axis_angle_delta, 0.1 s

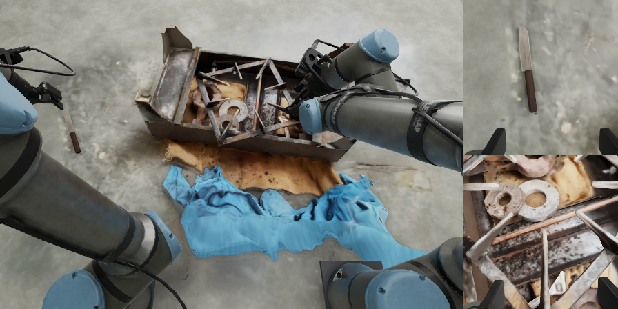R 549 -172 175, 22 45 -87, 90 -44 0, 87. L 494 571 204, 11 0 -99, 37 -93 4, 88. Camera 56 7 838, 42 1 -91, 0 -100 -1

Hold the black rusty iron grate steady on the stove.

right position: 0.0 0.0 0.0
left position: 0.1 2.4 -8.9; rotation: -0.03 0.71 0.71 6.2
